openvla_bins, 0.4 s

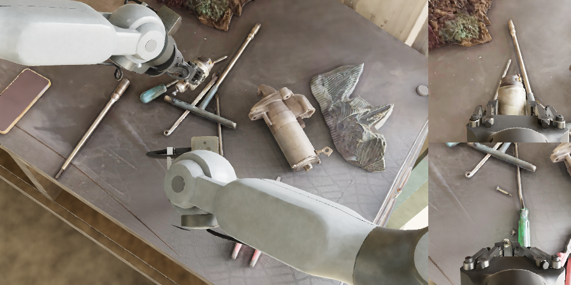R -16 100 982, -1 14 99, 100 -4 2, 13. L -44 -153 1096, 31 6 95, 77 56 -29, 49. Camera 956, 0 -47 -88

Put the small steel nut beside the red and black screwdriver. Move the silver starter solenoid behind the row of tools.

128 128 128 128 128 128 0 128 128 128 128 128 128 18
